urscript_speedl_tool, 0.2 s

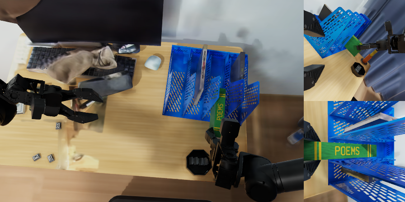R 237 958 221, 9 80 59, 99 0 -15, 34. L -176 838 275, 89 45 -2, -34 65 -68, 59. Camera 1071, 0 94 34, 100 0 0

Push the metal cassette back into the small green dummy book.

speedl(in_tool([0.028, -0.001, 0.056, -0.04, 0.00, -0.01]), a=5) # right
rq_move(255) # right
speedl(in_tool([0.000, 0.000, 0.000, 0.00, 0.00, 0.00]), a=5) # left
rq_move(113) # left
